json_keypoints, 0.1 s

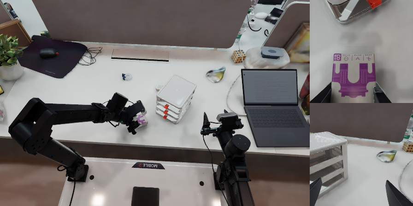R 244 -265 157, 98 20 -5, 20 -98 3, 88. L 251 77 34, 28 -55 -78, -89 -46 1, 43. Camera -164 -14 828, 55 1 -83, 5 -100 2
{"right": {"points": [126.3, -288.7, 163.6, 233.0, -212.2, 155.8, 254.5, -317.8, 158.6]}, "left": {"points": [217.9, 143.7, 128.2, 223.2, 62.6, 34.3, 279.4, 91.8, 33.6]}}

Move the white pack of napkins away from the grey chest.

{"right": {"points": [126.3, -288.7, 163.7, 233.0, -212.2, 155.9, 254.5, -317.8, 158.6]}, "left": {"points": [208.3, 160.7, 136.8, 245.8, 94.4, 43.5, 261.5, 106.7, 43.3]}}
